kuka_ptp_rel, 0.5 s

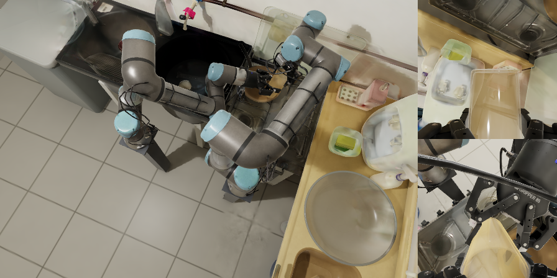R joints 77 -91 86 -72 -90 21, 440 -276 357, -20 6 -98, 56 82 -7, 72. L joints 28 -70 113 -207 -97 -14, 426 -273 321, 35 -89 -29, 87 42 -26, 65. Camera -233 -225 1369, 27 12 -96, 41 -91 0

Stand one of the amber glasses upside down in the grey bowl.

R: PTP_REL {A1 -0.08, A2 0.01, A3 0.00, A4 0.00, A5 -0.15, A6 -0.04}
R: GRIP(87.6)
L: PTP_REL {A1 -0.01, A2 -0.02, A3 -0.03, A4 0.16, A5 0.16, A6 0.06}
L: GRIP(24.4)
